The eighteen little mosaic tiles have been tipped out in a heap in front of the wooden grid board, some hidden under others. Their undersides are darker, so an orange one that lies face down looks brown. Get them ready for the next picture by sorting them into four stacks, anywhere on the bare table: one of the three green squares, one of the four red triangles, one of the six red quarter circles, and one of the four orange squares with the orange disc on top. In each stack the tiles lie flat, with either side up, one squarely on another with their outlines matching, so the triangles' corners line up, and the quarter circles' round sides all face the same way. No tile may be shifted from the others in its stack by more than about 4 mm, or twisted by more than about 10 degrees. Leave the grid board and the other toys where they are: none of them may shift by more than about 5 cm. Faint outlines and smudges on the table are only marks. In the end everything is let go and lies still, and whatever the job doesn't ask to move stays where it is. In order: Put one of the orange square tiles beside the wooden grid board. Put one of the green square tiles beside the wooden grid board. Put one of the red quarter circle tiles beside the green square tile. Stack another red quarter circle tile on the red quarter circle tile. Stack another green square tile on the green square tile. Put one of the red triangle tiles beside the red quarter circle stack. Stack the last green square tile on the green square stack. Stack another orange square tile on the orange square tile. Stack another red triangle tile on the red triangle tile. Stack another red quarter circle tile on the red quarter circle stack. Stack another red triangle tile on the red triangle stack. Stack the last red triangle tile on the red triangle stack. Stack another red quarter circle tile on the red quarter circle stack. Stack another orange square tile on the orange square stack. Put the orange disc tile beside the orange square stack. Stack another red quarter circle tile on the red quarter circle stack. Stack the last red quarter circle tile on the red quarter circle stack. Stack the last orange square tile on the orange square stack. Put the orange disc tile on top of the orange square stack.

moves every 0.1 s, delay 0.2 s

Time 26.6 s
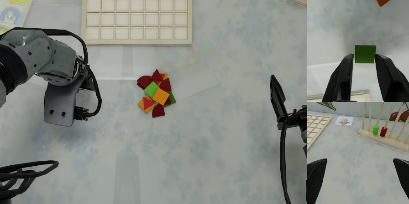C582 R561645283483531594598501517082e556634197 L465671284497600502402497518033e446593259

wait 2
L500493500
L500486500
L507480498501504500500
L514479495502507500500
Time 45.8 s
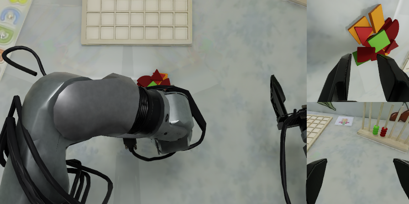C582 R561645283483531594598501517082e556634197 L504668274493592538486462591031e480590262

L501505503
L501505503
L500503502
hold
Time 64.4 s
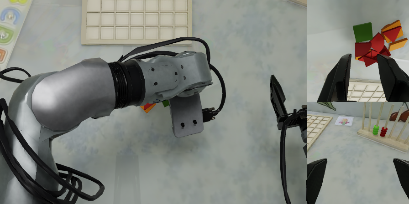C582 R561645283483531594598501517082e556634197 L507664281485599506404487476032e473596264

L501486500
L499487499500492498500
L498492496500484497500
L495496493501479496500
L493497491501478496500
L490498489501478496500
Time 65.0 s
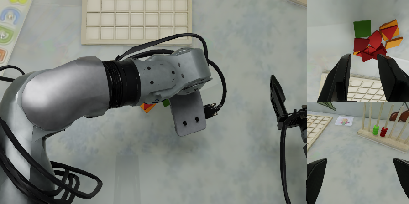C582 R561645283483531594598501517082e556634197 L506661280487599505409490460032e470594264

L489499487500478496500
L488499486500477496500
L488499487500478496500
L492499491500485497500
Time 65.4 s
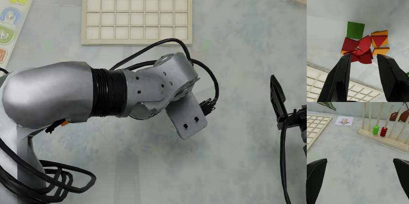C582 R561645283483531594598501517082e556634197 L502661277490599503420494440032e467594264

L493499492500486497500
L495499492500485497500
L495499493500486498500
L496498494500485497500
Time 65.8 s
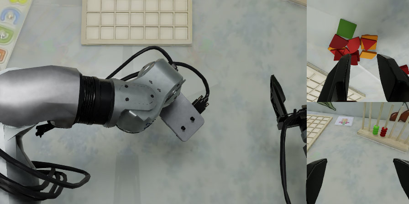C582 R561645283483531594598501517082e556634197 L499661274493600502435497424032e463595264

L496498495500482497500
L498501497499483497500
L500504499499487498500
L502506502500490498500
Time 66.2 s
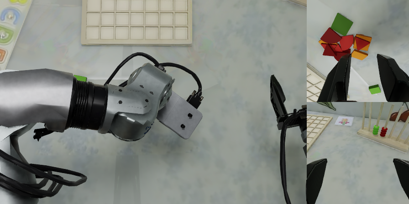C582 R561645283483531594598501517082e556634197 L497662272496600500450498414032e462598264

L502504502500494499500
hold
hold
hold
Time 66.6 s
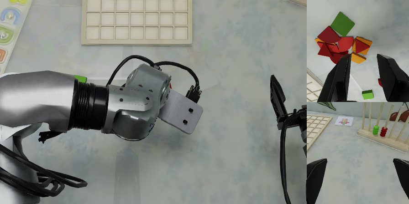C582 R561645283483531594598501517082e556634197 L497663273496600500456498410032e462600264

hold
hold
hold
hold
L500505500
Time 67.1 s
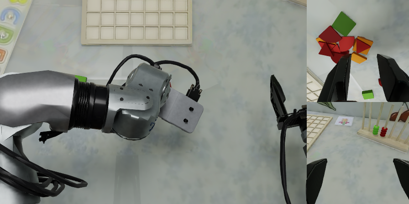C582 R561645283483531594598501517082e556634197 L498664273497600499456498410032e462601264

L499509500
L499512501
L498511502
L499510503
L499509503
L499508502
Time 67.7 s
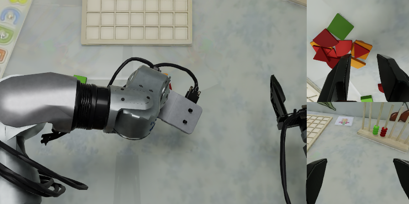C582 R561645283483531594598501517082e556634197 L497667272497600498457497410032e462603263

L499506502
L499506502
L499504502
L499503502
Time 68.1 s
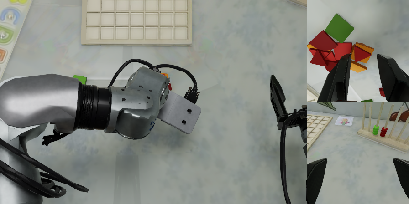C582 R561645283483531594598501517082e556634197 L497669273497600499457497410032e462604263

L499501501
L499501501
hold
L499501502
L499501501
hold
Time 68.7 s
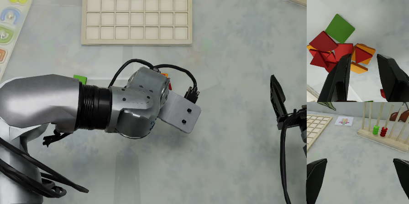C582 R561645283483531594598501517082e556634197 L497669273497600499456498410032e462604263

hold
hold
hold
L500500500500499500481
L500500500500499500481
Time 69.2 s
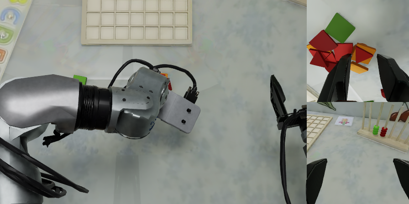C582 R561645283483531594598501517082e556634197 L497669273497600500456498410028e462604263

L500500500500500500489
L501500499500500500493
L501500499500500500493
L500500500500500500493
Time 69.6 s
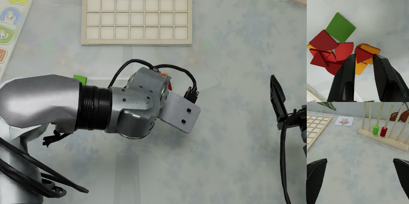C582 R561645283483531594598501517082e556634197 L497670273496600500456498410020e462604263

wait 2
L500492500
L500485500
L496482498501508499490
L492484494501516499490
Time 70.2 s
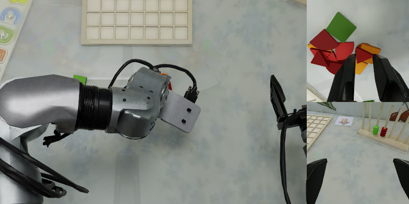C582 R561645283483531594598501517082e556634197 L497668274497600501457499410020e461603263

L484489488502522499490
L479493483502525498490
L473497479502525498490
L472499477503526498490
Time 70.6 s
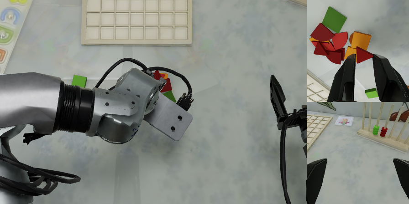C582 R561645283483531594598501517082e556634197 L490663270499600503438501422020e453597262

L483501482502518499490
L484504483502517499490
L484505486502517500490
L483504487502516500490
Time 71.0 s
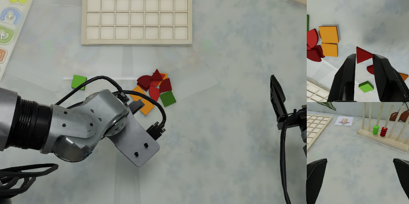C582 R561645283483531594598501517082e556634197 L483664264501600505422504437020e445593258

L488508489502518500490
L490510491502517500490
L492510493502516500490
L495509495501510500490
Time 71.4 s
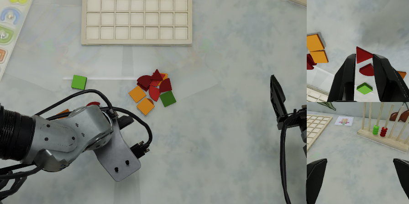C582 R561645283483531594598501517082e556634197 L479666262502600508413506451020e442592257

L497509497500505500490
L498509499
L498510499
L499510500
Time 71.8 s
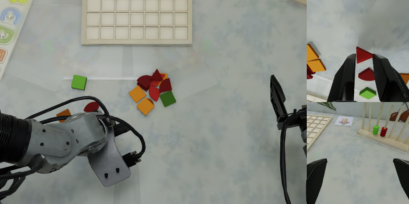C582 R561645283483531594598501517082e556634197 L478669261504600508409507459020e441593256

L498508500
L498504499
L498502498
L499502498
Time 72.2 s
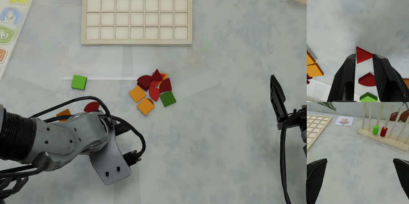C582 R561645283483531594598501517082e556634197 L478671261503600509409507459020e442594257

L499502498
L499501498
L498501498
hold
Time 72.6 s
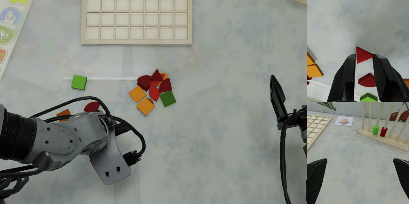C582 R561645283483531594598501517082e556634197 L478671261503600508409506459020e442594257

hold
hold
hold
hold
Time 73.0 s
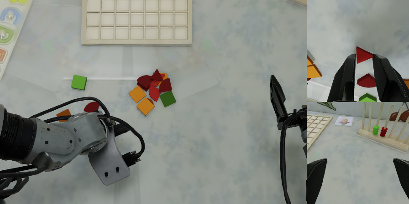C582 R561645283483531594598501517082e556634197 L478671261503600508409506459020e442594257

hold
hold
L500500500500500500514
L500500500500500500511
L500500500500500500508
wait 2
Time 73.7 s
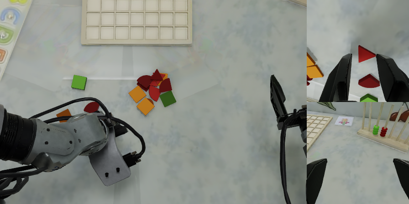C582 R561645283483531594598501517082e556634197 L479671261504600509409507459030e442594257

hold
L499493500
L499486500
L508482503
L516482505499501500500
L527486511498501500500
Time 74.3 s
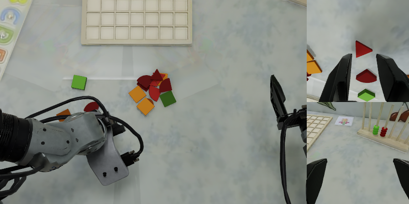C582 R561645283483531594598501517082e556634197 L478668261502600508409506459030e443593257

L535488517498500500500
L529491516
L531492517
L534493519500498500500
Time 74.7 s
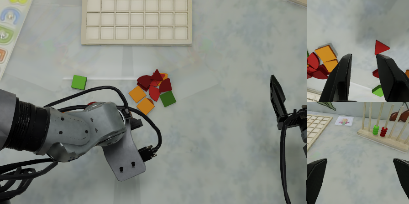C582 R561645283483531594598501517082e556634197 L487665264501600505408503460030e449592260

L536493519
L532493520
L529494518500498499500
L528494516
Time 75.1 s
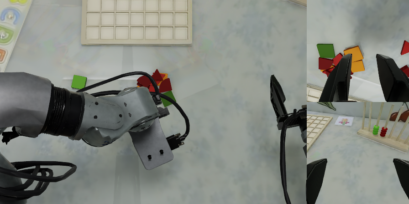C582 R561645283483531594598501517082e556634197 L498664269499600503409500460030e458593263

L523494514
L519495512500499498500
L517495510
L515496508499500499500
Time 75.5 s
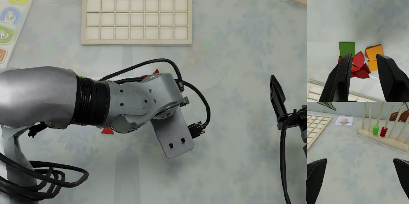C582 R561645283483531594598501517082e556634197 L504663272498600502409500459030e464594264

L513496506
L510499505
L507502505
L506505504
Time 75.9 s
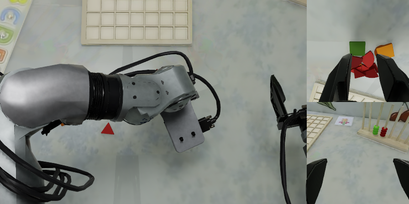C582 R561645283483531594598501517082e556634197 L507663273498600501409498460030e467595264

L505503505
L505500504
L505497505
L505497504
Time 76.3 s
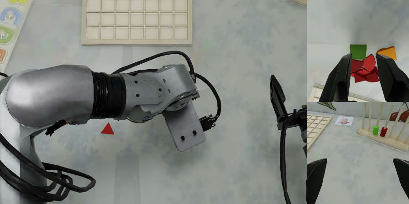C582 R561645283483531594598501517082e556634197 L507665273497600499409497459030e467597264

L505497504
L505497504
L504497503
L504497502
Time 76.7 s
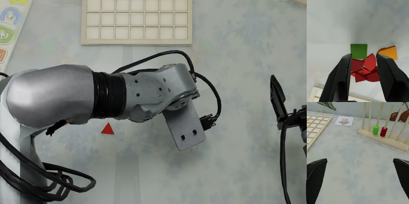C582 R561645283483531594598501517082e556634197 L507665274498600500409498459030e468597264

L502498502
L501499501
hold
hold
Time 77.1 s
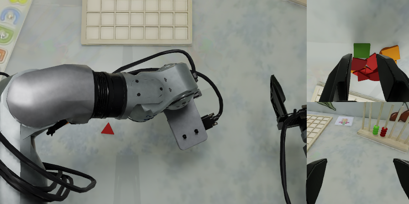C582 R561645283483531594598501517082e556634197 L508665274499600501409499459030e468597264

hold
L500505502
L500509503
L500512503
L498513501
L498509501
L498508500
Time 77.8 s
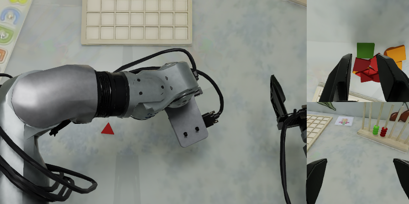C582 R561645283483531594598501517082e556634197 L509667275500600501409500459030e468598264

L498509499
L498510498
L498509499
L498508498
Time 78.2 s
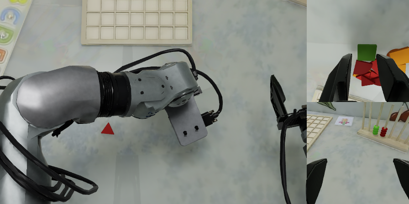C582 R561645283483531594598501517082e556634197 L509669276500600502409500459030e469600264

L498506498
L498505498
L498504498
L498504497
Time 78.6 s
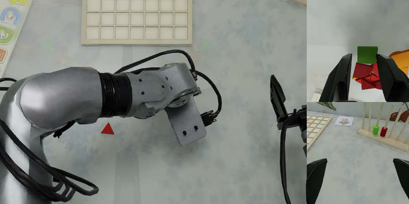C582 R561645283483531594598501517082e556634197 L509670276500600502409500459030e469600264

L498503497
L498503497
L498502498
L498502498
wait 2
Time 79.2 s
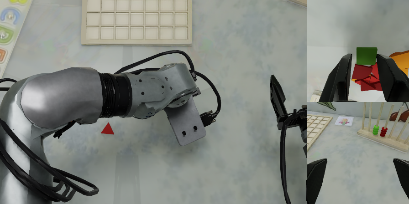C582 R561645283483531594598501517082e556634197 L508671276499600501409500459030e469601264

hold
L500500500500500500485
L500500500500500500485
L500500500500500500491
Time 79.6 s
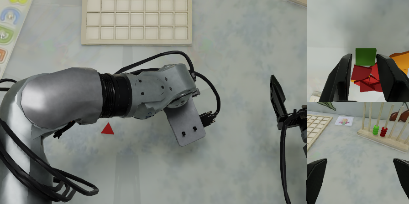C582 R561645283483531594598501517082e556634197 L508671276499600501409500459025e469601264

L500500500500500500492
L500500500500500500492
L500500500500500500492
L500492500
L500485500
L495477501500506500490
L489475501500511500490
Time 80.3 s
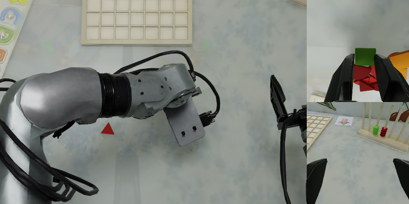C582 R561645283483531594598501517082e556634197 L508669276499600502408500460024e467598264

L477478502500515500490
L469483502500517500490
L472489502500513500490
L472493501500513500490
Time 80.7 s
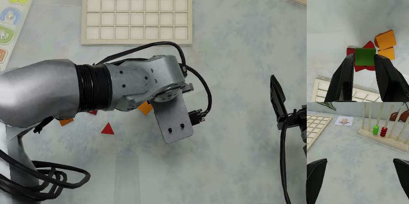C582 R561645283483531594598501517082e556634197 L499662278499600502404500472024e460593263

L469495502500513500490
L463494505501513500490
L463496504500514500490
L462498504500514500490
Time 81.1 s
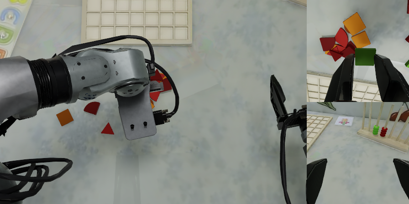C582 R561645283483531594598501517082e556634197 L489660279499600502401499483024e452590261

L462500505500513500490
L464502506501512500490
L469503506501512500490
L473504504500511501490
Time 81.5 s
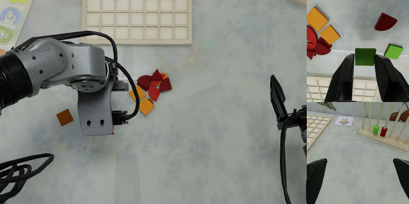C582 R561645283483531594598501517082e556634197 L475660280500600502400500500024e444589257

L479504503500508501490e492505495
L483506502500508501490e494507497
L488505503501508500490
L491504504501508500490
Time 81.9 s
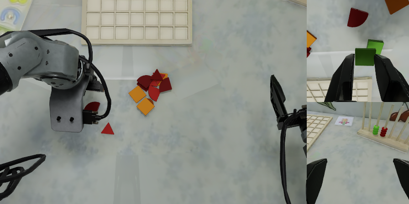C582 R561645283483531594598501517082e556634197 L467662281500600502401499511024e441589256

L492505503500507500490
L494504502500505500490
L497505502
L499506502
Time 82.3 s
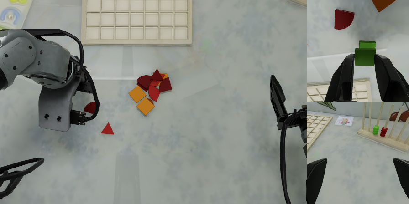C582 R561645283483531594598501517082e556634197 L465663282500600503402499519024e441591256

L499508502
L500505502
L500503502
L501501502
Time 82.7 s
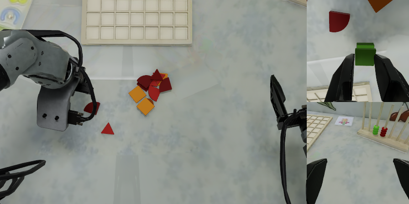C582 R561645283483531594598501517082e556634197 L465665282500600502402499520024e441592256

hold
hold
hold
hold
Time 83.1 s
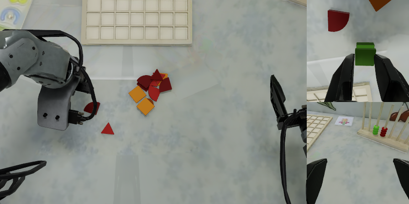C582 R561645283483531594598501517082e556634197 L465666282500600503402499520024e441592256

hold
L500503501
L499506501
L499507502499500501490
L499505502
L499505501
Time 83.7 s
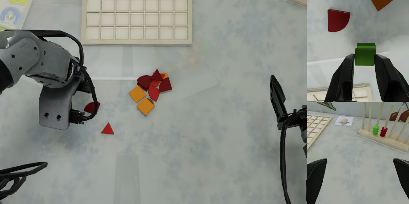C582 R561645283483531594598501517082e556634197 L465667283500600502402500519024e442593257

L497505500
L498504500
L498502501
L498501500
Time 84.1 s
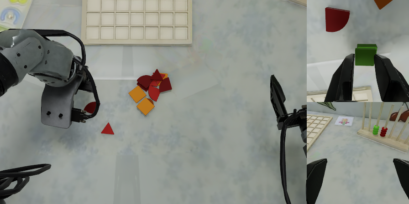C582 R561645283483531594598501517082e556634197 L465669283500600502402499519024e443594257

L498501499
L498501499
L498500499
hold
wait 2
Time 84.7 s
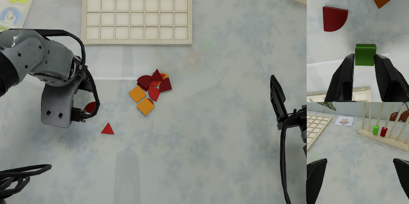C582 R561645283483531594598501517082e556634197 L465669283499600502402499519024e443594257

hold
L500500499
hold
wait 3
L500500501500500500514
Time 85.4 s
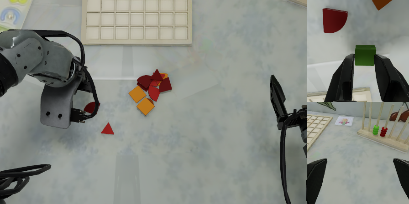C582 R561645283483531594598501517082e556634197 L465669283499600502402499519024e443594257

L500500500500500500508
L500500500500500500505
hold
hold
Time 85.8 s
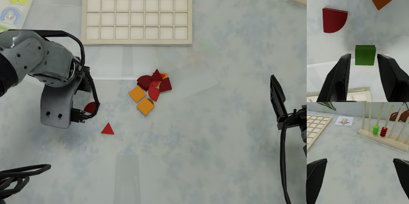C582 R561645283483531594598501517082e556634197 L465669283499600502402499519032e443594257

hold
L500493500
L500486500
L504484498499492499500
L509487496499484498500
L519491493499478498500
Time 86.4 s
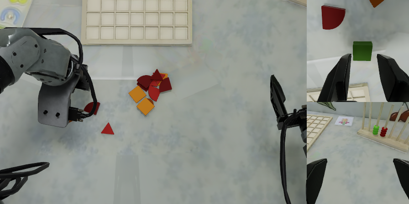C582 R561645283483531594598501517082e556634197 L464666283498600502402498517032e442593257

L525492492500477498500
L533493489499477498500
L537493489500476498500
L541494487500476498500
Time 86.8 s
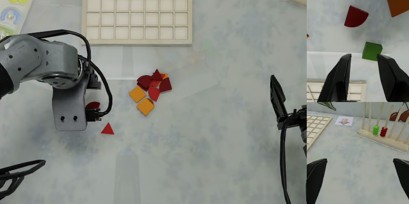C582 R561645283483531594598501517082e556634197 L472663280499600501401499489032e442592257

L542494486500476498500
L540495486499476498500
L535497487499477498500
L525498491499483499500
